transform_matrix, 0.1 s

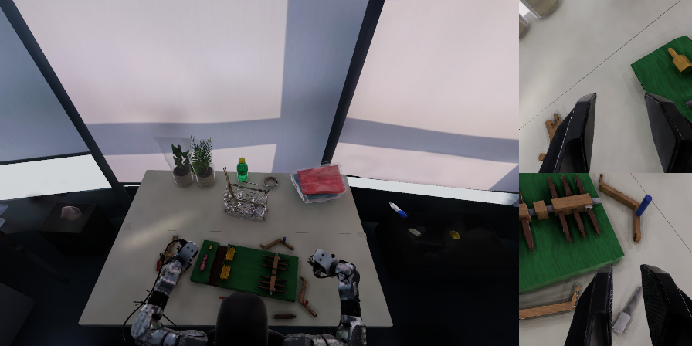R 319 -245 132, 55 58 -60, 82 -52 24, 20. L 385 243 85, 85 -23 -48, -45 -79 -41, 36. Camera -104 -17 1073, 69 -1 -73, 2 -100 3
right matrix: 0.176 0.817 0.549 0.319 0.628 -0.523 0.577 -0.245 0.758 0.243 -0.605 0.132; gripper: 0.020
left matrix: 0.286 -0.451 0.845 0.385 -0.561 -0.794 -0.234 0.243 0.777 -0.407 -0.480 0.085; gripper: 0.036

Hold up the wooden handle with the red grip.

right matrix: 0.175 0.817 0.549 0.319 0.627 -0.523 0.578 -0.245 0.759 0.243 -0.604 0.132; gripper: 0.021
left matrix: 0.329 -0.310 0.892 0.375 -0.406 -0.899 -0.162 0.277 0.852 -0.309 -0.422 0.088; gripper: 0.037
